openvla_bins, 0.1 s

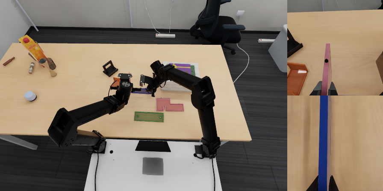R 25 -37 1021, -50 41 76, 8 -85 52, 8. L -94 -82 924, 7 -60 80, 100 6 -4, 6. Camera 905, -2 -51 -86

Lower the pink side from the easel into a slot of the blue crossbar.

128 129 129 128 128 128 0 128 128 128 128 128 128 0
